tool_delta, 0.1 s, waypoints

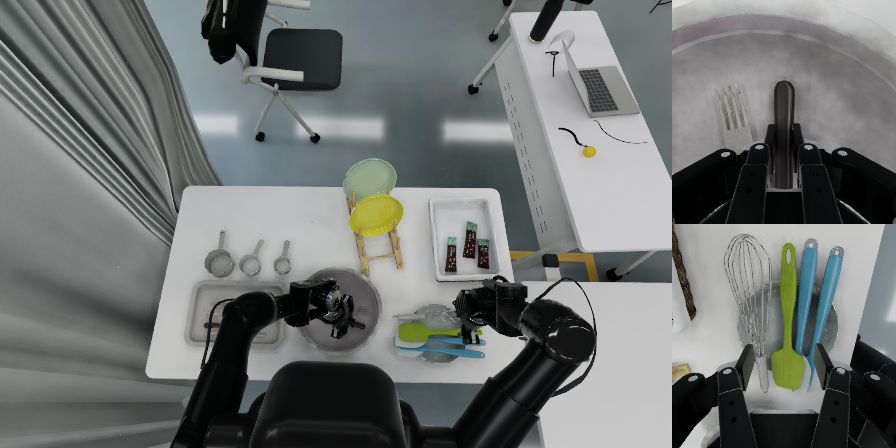R 339 1110 202, 0 100 0, 1 0 -100, 60. L 38 1242 229, 35 94 -5, -31 7 -95, 16. Camera 1268, -1 91 41, 100 1 0

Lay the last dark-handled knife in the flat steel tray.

R500500500500501499501 L515495460500501500484
